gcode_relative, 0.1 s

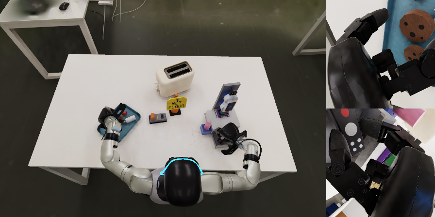R 276 -276 44, 17 -5 -98, 65 76 8, 26, tips 5 68 131, 3 103 127, -40 45 61. L 385 312 79, 36 -46 -82, -72 -69 7, 76, tips -8 -40 132, -10 -129 135, -41 -42 56. Camera -120 48 1046, 50 1 -87, 1 -100 0

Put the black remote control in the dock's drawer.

T1 G91 G1 X0.0 Y0.0 Z0.0 A0.0 B0.0 C0.0 S0.0
T2 G91 G1 X0.0 Y0.0 Z0.0 A0.0 B0.0 C0.0 S80.3
